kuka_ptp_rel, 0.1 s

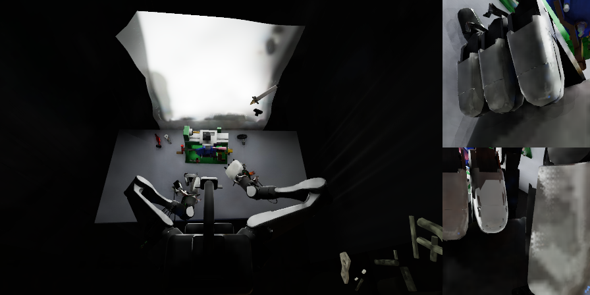R joints -45 -43 24 -126 -40 30, 336 -153 121, 3 9 -99, -83 -55 -8, 14, tips 40 94 67, 43 53 72, 26 76 4, 40 74 -8, 53 73 -26. L joints 61 -91 51 130 82 20, 350 181 34, 38 59 -71, 79 -61 -9, 88, tips 30 -132 73, 32 -18 78, 20 -73 12, 33 -72 -2, 47 -71 -16. Camera -172 -18 1301, 51 -3 -86, -1 -100 2

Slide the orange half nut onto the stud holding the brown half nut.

R: PTP_REL {A1 2.19, A2 0.26, A3 -0.34, A4 3.07, A5 -0.39, A6 1.09}
R: GRIP(0.0)
L: GRIP(94.0)
